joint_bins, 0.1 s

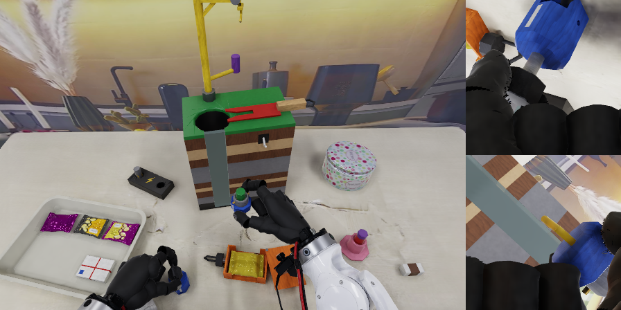R joints -110 -82 78 -104 -41 -21 0, 400 -13 179, 21 97 -12, -98 21 -3, 37, tips -36 -120 208, -22 -158 206, -30 -119 117, -5 -123 123, 0 -119 94. L joints 114 -35 -54 -117 27 15 24, 305 132 68, 24 -78 -58, 96 29 0, 25, tips -4 123 219, 0 151 207, -11 112 130, -3 124 111, 16 121 105. Camera 71 -10 673, 69 2 -72, -2 -100 -4

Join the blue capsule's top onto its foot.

128 128 128 128 128 128 128 0 128 128 128 128 128 128 128 128 128 128 128 128 128 128 128 130 134 125 120 124 131 126 0 128 128 128 128 128 128 128 128 128 128 128 128 128 128 128
